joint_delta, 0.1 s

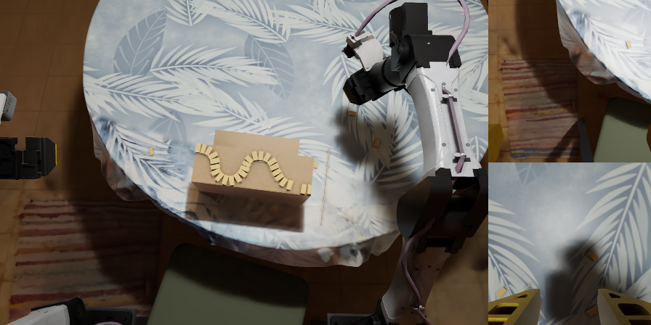R joints 1 126 125 -70 -12 -31, 499 -269 178, 33 21 -92, 56 -83 1, 36. L joints 13 78 97 -84 5 12, 276 358 308, 45 1 -90, 0 -100 -2, 94. Camera 30 -31 910, 37 1 -93, 2 -100 0

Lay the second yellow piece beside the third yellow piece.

R487587578486539567501
